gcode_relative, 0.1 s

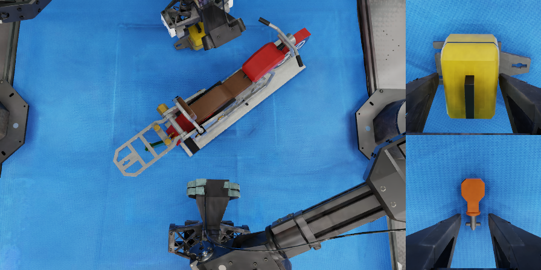R -214 -31 17, 17 0 -99, -1 -100 0, 24. L 239 -1 41, 1 -2 -100, -51 86 -2, 54. Camera -141 5 675, 19 -3 -98, 1 -100 4

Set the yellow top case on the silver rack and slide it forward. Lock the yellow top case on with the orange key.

T1 G91 G1 X0.0 Y0.0 Z0.0 A0.0 B0.0 C0.0 S25.8
T2 G91 G1 X0.0 Y0.0 Z0.0 A0.0 B0.0 C0.0 S55.8
